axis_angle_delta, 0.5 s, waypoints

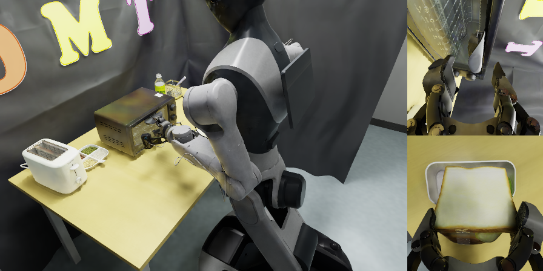R 253 -197 86, 36 49 -80, 89 -43 13, 108. L 421 18 177, 91 -36 -20, 21 0 98, 50. Camera -331 814 872, 43 -69 -58, -85 -52 0

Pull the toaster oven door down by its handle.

right position: 0.0 -1.2 -0.1; rotation: -0.99 0.13 0.07 0.4; gripper: 10.1
left position: 0.0 0.0 0.0; gripper: 5.0
